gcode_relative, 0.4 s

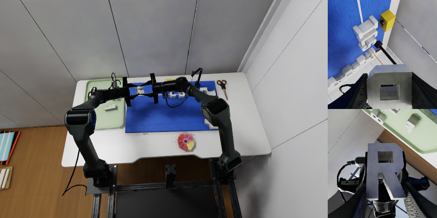R 417 97 206, 16 93 -33, -79 -8 -61, 41. L 438 127 175, 42 -78 -46, 79 7 61, 42. Camera -169 14 1057, 47 -3 -88, -6 -100 0

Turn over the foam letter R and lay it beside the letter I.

T1 G91 G1 X-1.1 Y-0.1 Z-0.2 A0.0 B0.0 C0.0 S21.5
T2 G91 G1 X-1.6 Y1.1 Z0.9 A0.0 B0.0 C0.0 S63.9
